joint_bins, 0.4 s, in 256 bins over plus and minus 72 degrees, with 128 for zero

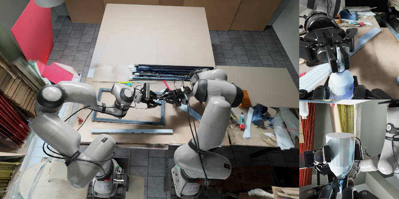R joints -13 47 1 -107 62 67 23, 444 -82 181, -37 91 17, -93 -38 0, 12. L joints 59 64 -73 -144 -19 171 111, 441 -79 128, 0 -88 -47, -100 0 0, 37. Camera -136 9 1169, 50 -1 -87, 2 -100 3

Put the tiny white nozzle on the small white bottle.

127 128 129 128 128 128 128 72 128 128 128 128 128 128 128 0
